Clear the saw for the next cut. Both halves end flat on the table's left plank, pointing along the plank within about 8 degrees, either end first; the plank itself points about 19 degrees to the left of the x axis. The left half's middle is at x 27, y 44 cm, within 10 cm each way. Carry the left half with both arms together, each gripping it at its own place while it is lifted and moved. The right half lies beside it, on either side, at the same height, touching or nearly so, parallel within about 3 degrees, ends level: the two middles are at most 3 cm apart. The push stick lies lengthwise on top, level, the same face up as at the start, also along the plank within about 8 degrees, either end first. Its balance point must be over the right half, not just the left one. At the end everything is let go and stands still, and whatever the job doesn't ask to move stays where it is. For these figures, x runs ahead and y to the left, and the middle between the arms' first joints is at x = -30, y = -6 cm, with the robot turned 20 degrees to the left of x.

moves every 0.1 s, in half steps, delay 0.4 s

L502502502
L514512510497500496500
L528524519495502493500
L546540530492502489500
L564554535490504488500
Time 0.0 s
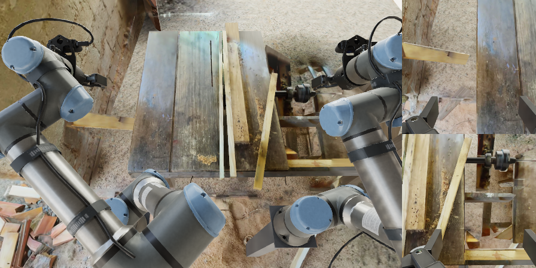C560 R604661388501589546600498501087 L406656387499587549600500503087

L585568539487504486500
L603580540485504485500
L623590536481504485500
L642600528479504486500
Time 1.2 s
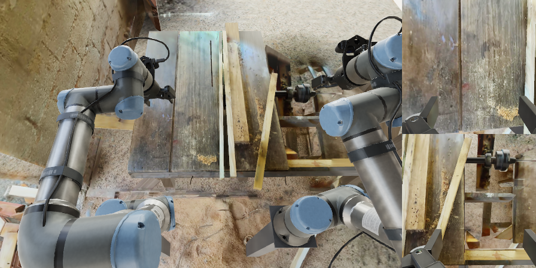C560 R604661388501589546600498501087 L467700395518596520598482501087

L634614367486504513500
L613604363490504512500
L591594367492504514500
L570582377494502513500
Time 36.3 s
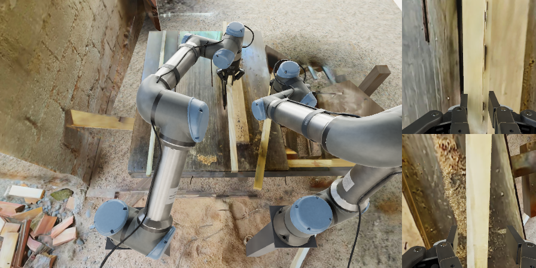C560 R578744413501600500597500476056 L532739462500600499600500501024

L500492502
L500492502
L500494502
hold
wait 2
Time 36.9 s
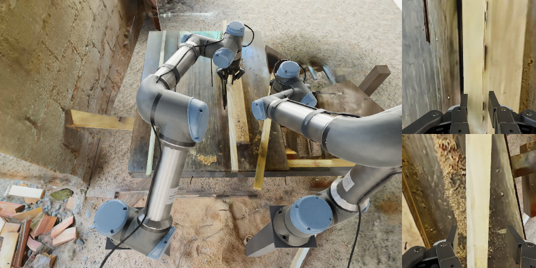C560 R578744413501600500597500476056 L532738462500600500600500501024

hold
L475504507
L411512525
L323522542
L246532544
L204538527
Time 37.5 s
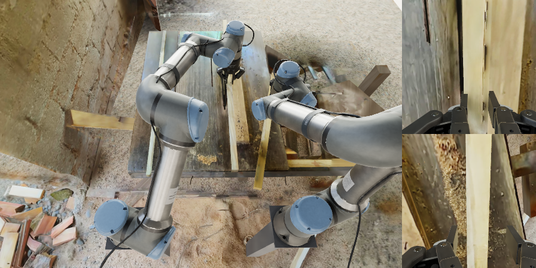C560 R578744413501600500597500476056 L531737462500600500600500500024

L197542500
L225538475
L279532460
L359520465
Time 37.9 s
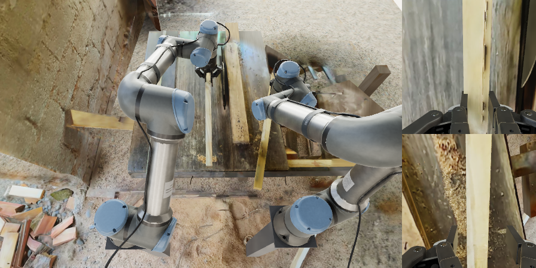C560 R578744413501600500597500476056 L491743469500600500600500501024

L437512481
L485504497
hold
hold
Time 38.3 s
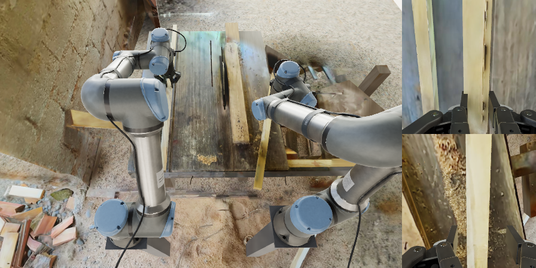C560 R578744413501600500597500476056 L449748464500600500600500501024

hold
hold
hold
hold
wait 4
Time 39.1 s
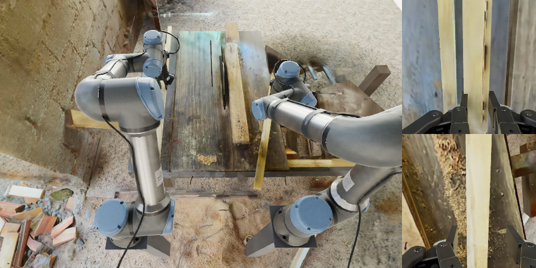C560 R578744413501600500597500476056 L447748463500600500600500501024

L500508500
L500516498
L498522498
L498520498
L498518500
L500516500
L500516498
L500514498
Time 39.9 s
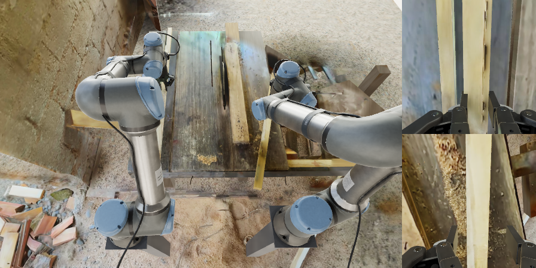C560 R578744413501600500597500476056 L446752463500600500600500501024

L500512498
L500510500
L500508500
L500508500
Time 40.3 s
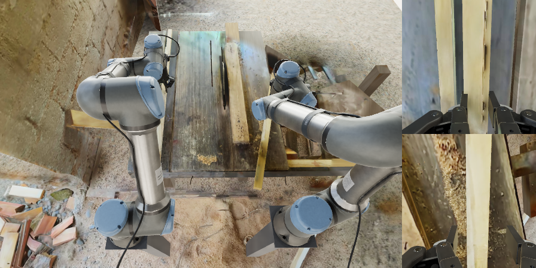C560 R578744413501600500597500476056 L446754463500600500600500501024

L500506498
L500506498
hold
L500502500500500500514
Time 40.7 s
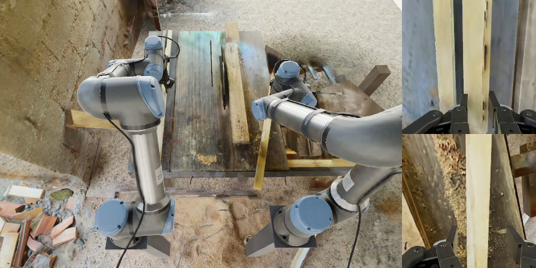C560 R578744413501600500597500476056 L446755463500600500600500501024

L500500500500500500509
L500500500500500500509
hold
hold
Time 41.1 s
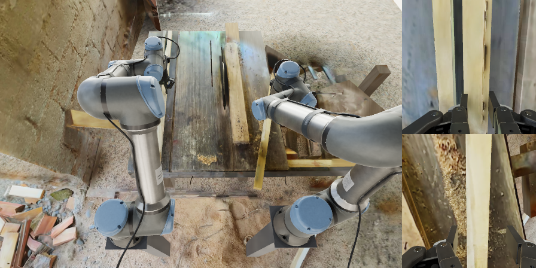C560 R578744413501600500597500476056 L446756463500600500600500501024

hold
hold
hold
hold
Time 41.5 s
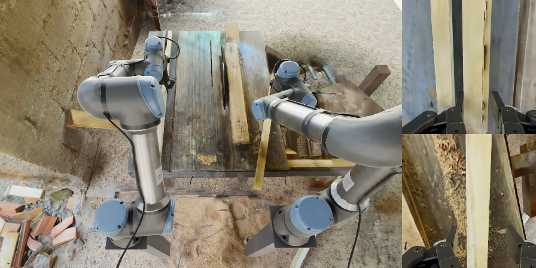C560 R578744413501600500597500476056 L446756463500600500600500501032

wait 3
L500498500
L500486500
L500476500
L500476500
L500488500
L500496500
hold
hold
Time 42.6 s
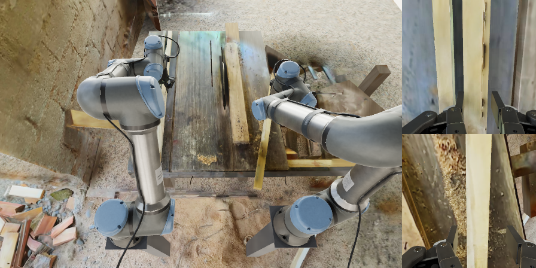C560 R578744413501600500597500476056 L446754463500600500600500501032

L490494500500500500540
L478492500500500500540
L469498500500500500540
L471508499500500500537
L482520499500500500524
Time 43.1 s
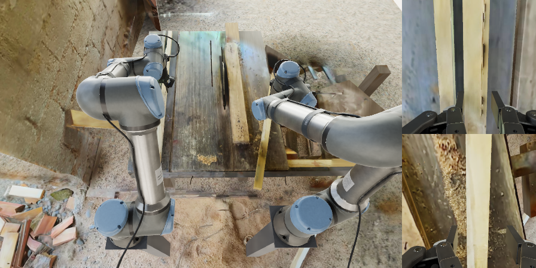C560 R578744413501600500597500476056 L446753463500600500600500501034

L490528500500500500511
L496534499
L498528498
L498522498
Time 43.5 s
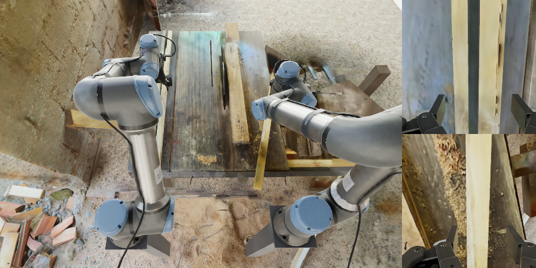C560 R578744413501600500597500476056 L441753463500600500600500501080

L500518498
L500512500500500500460
L502508500500500500460
L502504500500500500460
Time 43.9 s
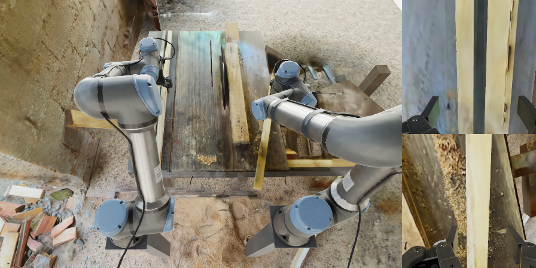C560 R578744413501600500597500476056 L440758463500600500600500501086

L502504498498500500477
L502504498498500500494
L502504498
hold
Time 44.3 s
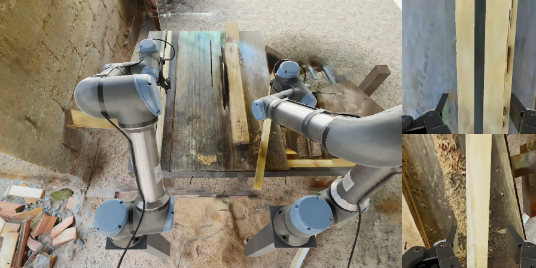C560 R578744413501600500597500476056 L440759463500600500600500501050

hold
hold
hold
hold
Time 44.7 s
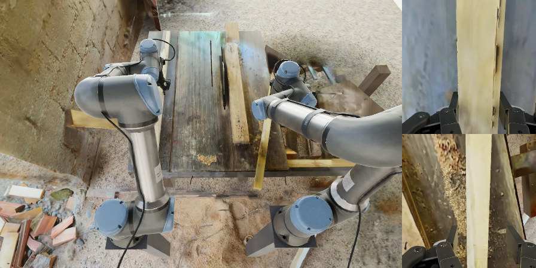C560 R578744413501600500597500476056 L440759463500600500600500501044

hold
L500498500500500500516
L500496500500500500516
L500484500500500500514
L498472500
L498462502
L499460504
L499460504
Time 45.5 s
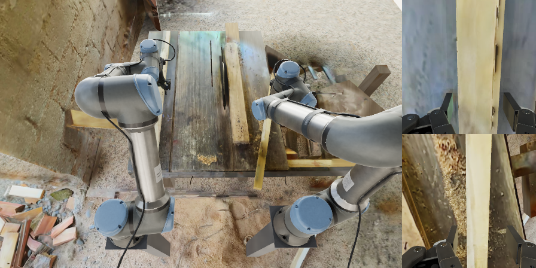C560 R578744413501600500597500476056 L440759463500600499600500501059

L499462504
L498474502
L498486502
L498492502
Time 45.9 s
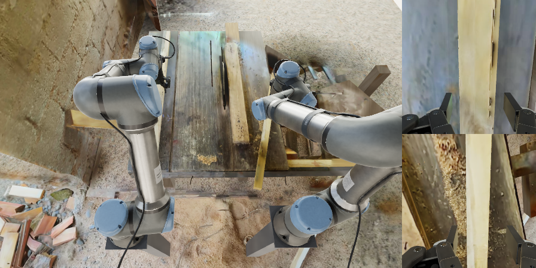C560 R578744413501600500597500476056 L440753463500600499600500501060

L498494502
L498494502
L498496502
hold
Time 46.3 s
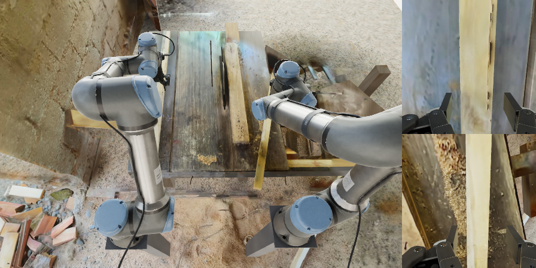C560 R578744413501600500597500476056 L440751463500600499600500501060

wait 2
L494488499
L477462494504500497500
L452422483507498495500
L427384467511498492500
L409352450513498492500
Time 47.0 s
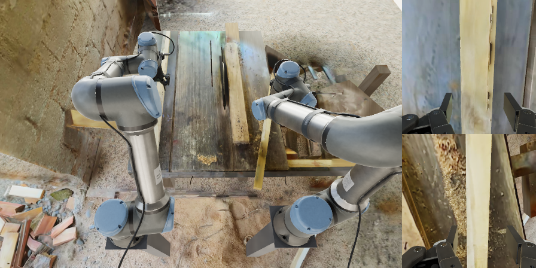C560 R578744413501600500597500476056 L440750463500600500600500501060

L397328430517498493500
L395316408519496492500
L399312387521496494500
L408314369524498496500
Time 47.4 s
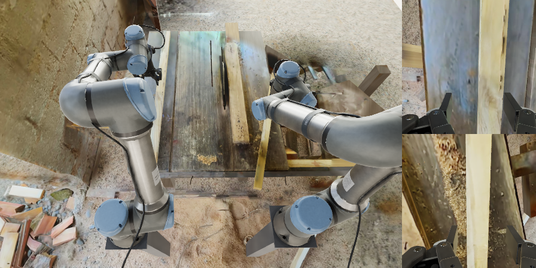C560 R578744413501600500597500476056 L431735460503600505600497501060

L424324354526498497500
L442340344526498499500
L464362342525496503500
L482384349523498506500
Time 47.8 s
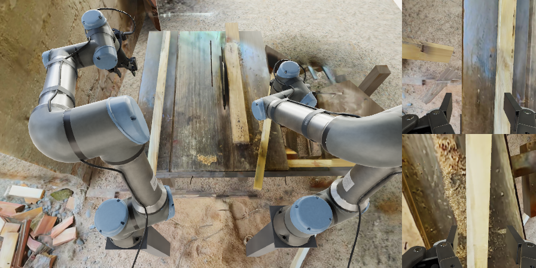C560 R578744413501600500597500476056 L410697440507598519600492503060

L498408360522498508500
L510428378520498508500
L519448397518498509500
L521464419516500507500
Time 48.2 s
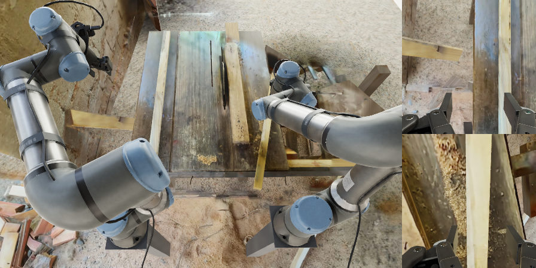C560 R578744413501600500597500476056 L402672415506594534600492503060

L518480442511500506500
L512490465505500503500
L506498487
L501502496
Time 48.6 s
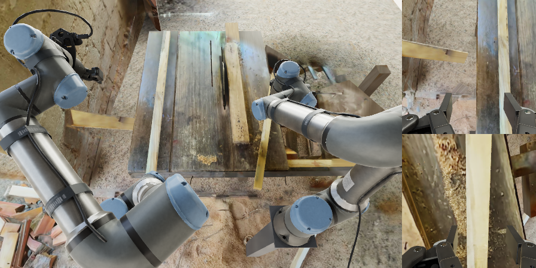C560 R578744413501600500597500476056 L404658391500588547600498503060

hold
hold
hold
hold
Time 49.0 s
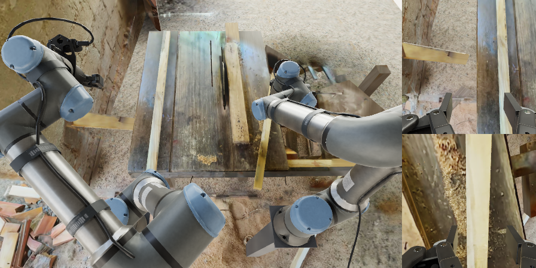C560 R578744413501600500597500476056 L406656387499587549600500503060

R498510500
R498520500
R498528498
R498526498
R498524498
R498522498
R498520498
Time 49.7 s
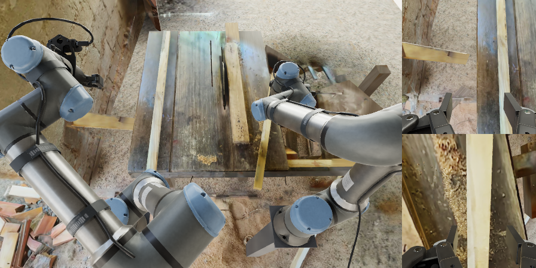C560 R578747413500600500597500476056 L405656387499587549600500503060

R498518498
R500512498
R500512498
R500512498
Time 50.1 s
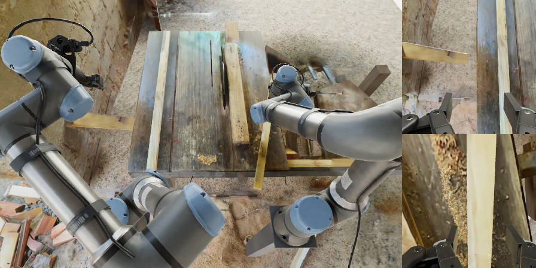C560 R577750413500600500597500476056 L405656387499587549600500503060

R500514498
R500512498
R500510498
R500510498
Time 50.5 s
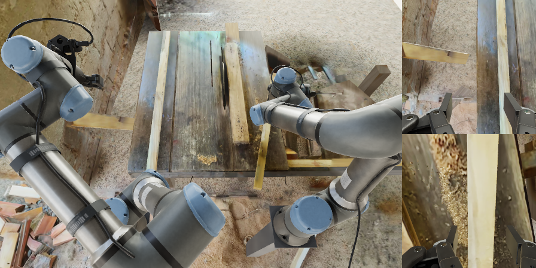C560 R577753413500600500597500476056 L405656387499587549600500503060

R500508498
R500508500
R500508500
R500508500
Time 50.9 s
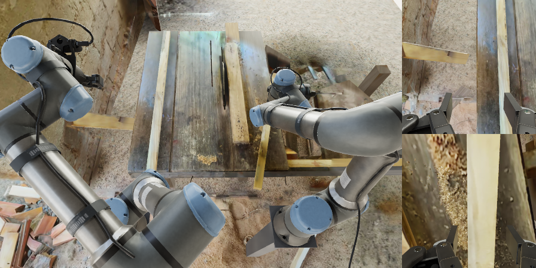C560 R577754413500600500597500476056 L405656387499587549600500503060

R500508498
R500506498
R500508498
R500506500
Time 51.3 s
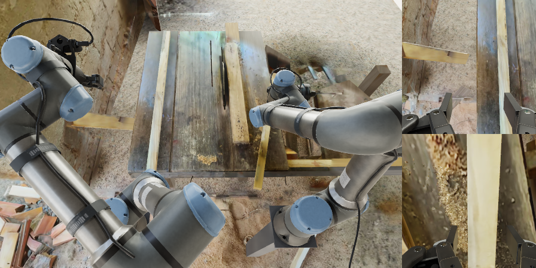C560 R577756413500600500597500476056 L405656387499587549600500503060

R500508498
R500506498
R500508498
R500506500
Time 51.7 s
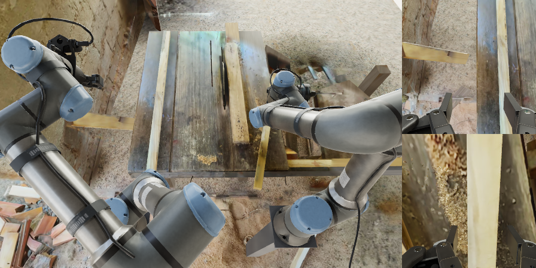C560 R577757413500600500597500476056 L405656387499587549600500503060

R500506500
hold
hold
hold
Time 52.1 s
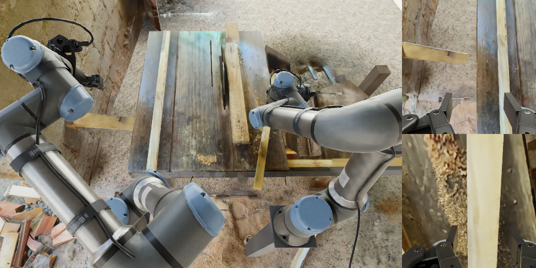C560 R577757413500600500597500476056 L405656387499587549600500503060

hold
R500500498500500500460
R500500498500500500460
R500500498500500500460
R500500500500500502460
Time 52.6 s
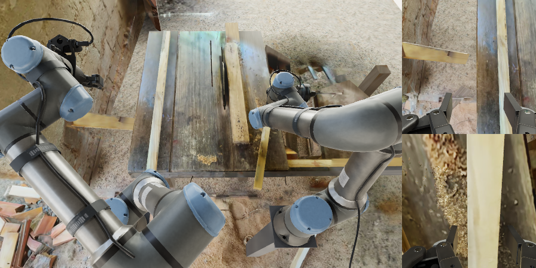C560 R577758413500600500597500476056 L405656387499587549600500503060

R500500500500500502466
R500500500500500500466
R500500500500500500466
hold
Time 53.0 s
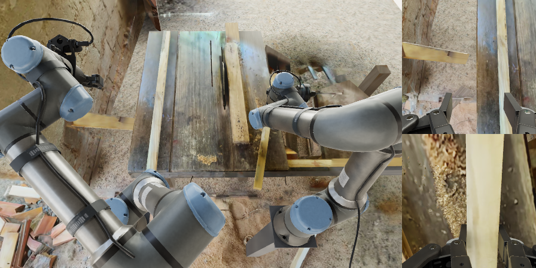C560 R577758413501600500597500476034 L405656387499587549600500503060

hold
hold
hold
R500488500
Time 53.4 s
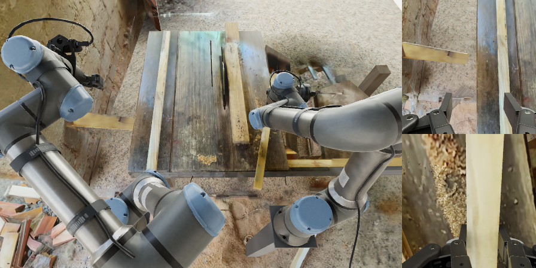C560 R577758413500600500597500476034 L405656387499587549600500503060

R500476500
R500464502
R498464502
R498464502
R498466502
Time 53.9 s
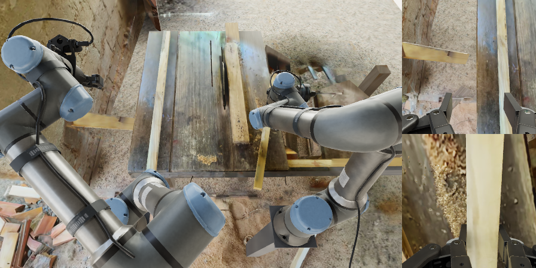C560 R577757413500600500597500476034 L405656387499587549600500503060

R498470502
R498470502
R500468502
R498464502
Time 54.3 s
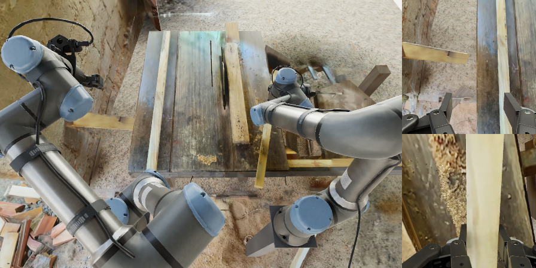C560 R577751413500600500597500476034 L405656387499587549600500503060

R498464502
R498464502
R498464502
R500472500
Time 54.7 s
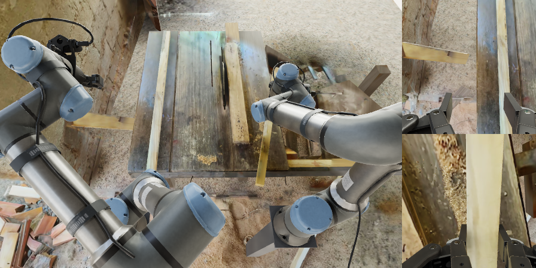C560 R577745413500600500597500476034 L405656387499587549600500503060

R498484502
R498494502
R498496502
hold
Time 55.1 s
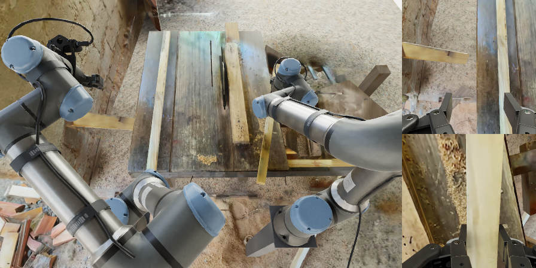C560 R577739413500600500597500476034 L405656387499587549600500503060

hold
R493496507
R472492526
R443488552500496500490
R409484576500494498490
R377482592500492498490
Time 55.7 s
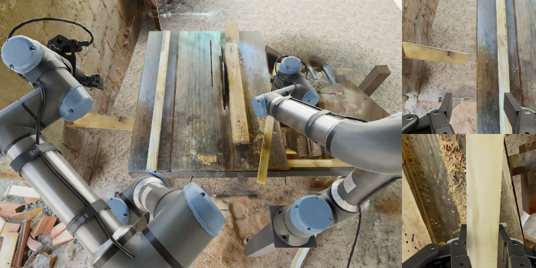C560 R577738413500600500597500476034 L405656387499587549600500503060

R347482604500492500490
R319486607498490500490
R295492602498488500490
R275500591500488500490
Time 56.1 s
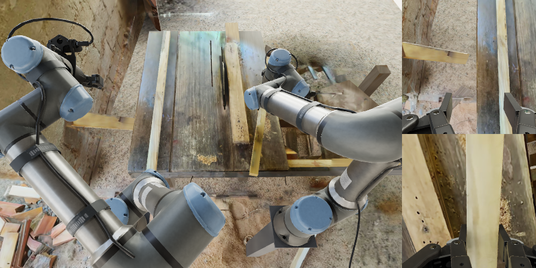C560 R563735425500600500598500478034 L405656387499587549600500503060

R264508575500488500490
R258516556500488500490
R258524533500488498490
R266530513500488500490
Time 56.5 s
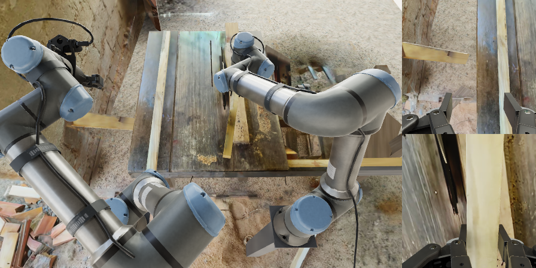C560 R532733442500600500599500484034 L405656387499587549600500503060

R282534496500488500490
R304536484500490500490
R330536473500492498490
R362532471500494498490
